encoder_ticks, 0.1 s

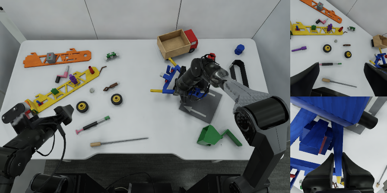R joints 21 116 -76 18 48 101, 365 -113 68, 5 29 -96, -100 5 -3, 14. L joints -8 35 -37 0 51 -40, 195 271 258, 69 -10 -72, 34 -83 45, 89. Camera 2 -3 847, 40 2 -92, 1 -100 -2
2290,3370,1183,2251,2593,3201,14,1960,2449,1630,2044,2624,1596,89

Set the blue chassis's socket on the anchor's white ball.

2292,3381,1197,2254,2592,3201,0,1960,2449,1630,2044,2624,1596,90
